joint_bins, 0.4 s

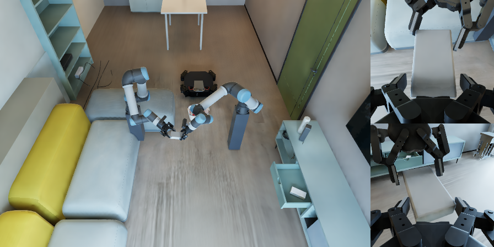R joints -162 -67 112 -189 -54 -27, 545 -133 723, 45 76 -48, 88 -48 6, 71. L joints -232 -48 60 -129 -113 39, 557 -57 719, -6 -57 -82, -99 11 -1, 85. Camera 1858 -15 2311, -67 0 -74, 0 100 0

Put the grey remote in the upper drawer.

128 128 128 128 128 128 100 128 128 128 128 128 128 243
